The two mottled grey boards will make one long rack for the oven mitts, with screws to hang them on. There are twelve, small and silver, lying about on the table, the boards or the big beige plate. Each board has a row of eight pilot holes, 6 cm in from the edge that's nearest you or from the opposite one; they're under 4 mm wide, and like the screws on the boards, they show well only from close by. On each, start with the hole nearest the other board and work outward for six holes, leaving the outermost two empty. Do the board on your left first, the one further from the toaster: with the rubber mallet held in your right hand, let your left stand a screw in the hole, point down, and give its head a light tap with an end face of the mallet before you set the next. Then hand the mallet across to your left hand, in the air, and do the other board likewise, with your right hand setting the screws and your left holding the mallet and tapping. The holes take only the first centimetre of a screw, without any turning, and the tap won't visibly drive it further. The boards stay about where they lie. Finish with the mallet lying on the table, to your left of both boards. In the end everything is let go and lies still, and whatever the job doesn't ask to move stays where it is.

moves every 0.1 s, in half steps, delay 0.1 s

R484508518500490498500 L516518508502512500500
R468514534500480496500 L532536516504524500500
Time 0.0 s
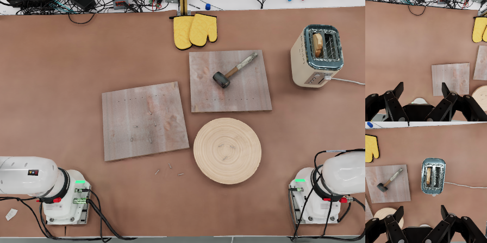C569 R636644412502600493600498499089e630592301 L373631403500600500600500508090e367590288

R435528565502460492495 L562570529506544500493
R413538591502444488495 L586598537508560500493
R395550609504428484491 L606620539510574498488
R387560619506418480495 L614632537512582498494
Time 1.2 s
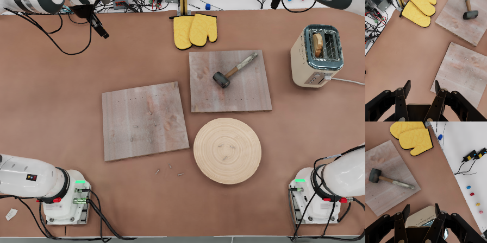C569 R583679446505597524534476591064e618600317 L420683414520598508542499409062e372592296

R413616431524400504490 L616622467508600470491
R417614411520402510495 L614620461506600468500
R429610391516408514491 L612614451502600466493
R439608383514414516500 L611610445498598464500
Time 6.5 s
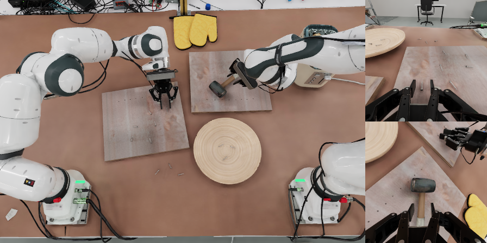C569 R549735392453587515439456565044e626599317 L472749363509558419401500489038e396644346

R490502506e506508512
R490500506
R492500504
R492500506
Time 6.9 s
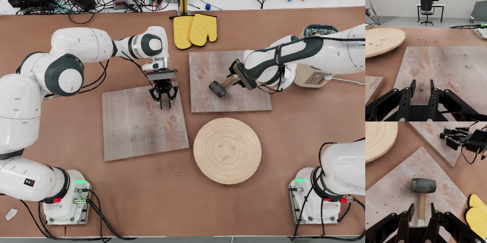C569 R548736392453587516439455565044e626600318 L472749363509558419401500489038e396644346

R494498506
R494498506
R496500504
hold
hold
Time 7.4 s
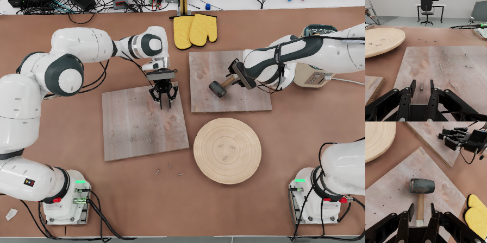C569 R547735393452586515439455565044e626600319 L472749363508558419401500489038e396644346

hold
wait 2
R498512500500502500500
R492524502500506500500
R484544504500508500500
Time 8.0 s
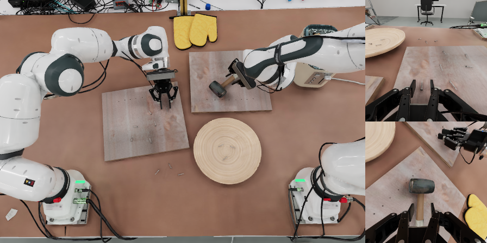C569 R547736394452586516440454566044e627602321 L472749363508558419401500489038e396644346

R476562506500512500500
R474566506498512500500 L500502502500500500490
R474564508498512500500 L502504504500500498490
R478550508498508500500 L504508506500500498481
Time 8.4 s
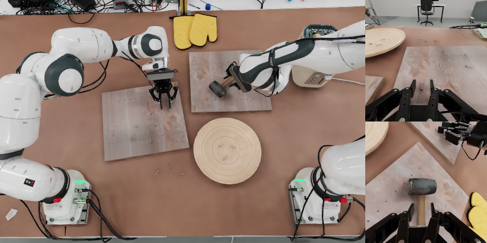C569 R545744394453586519443454568044e626606327 L472749363508558419401500489028e396644346

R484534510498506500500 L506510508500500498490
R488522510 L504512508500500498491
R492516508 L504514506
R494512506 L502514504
